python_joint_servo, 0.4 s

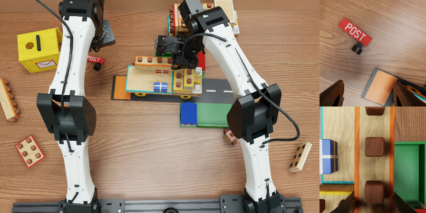R joints 21 137 133 -78 -20 -63, 443 -22 138, 3 37 -93, 100 -9 0, 31. L joints -5 133 136 -79 -7 -24, 498 221 171, 25 9 -96, 34 -94 0, 53. Camera 18 44 908, 34 -2 -94, -3 -100 1
right.servo_j([0.373, 2.386, 2.325, -1.357, -0.346, -1.094])
right.gripper.move(0.031)
left.servo_j([-0.084, 2.326, 2.374, -1.381, -0.114, -0.425])
left.gripper.move(0.053)

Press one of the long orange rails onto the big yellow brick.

right.servo_j([0.369, 2.411, 2.240, -1.324, -0.315, -1.092])
right.gripper.move(0.017)
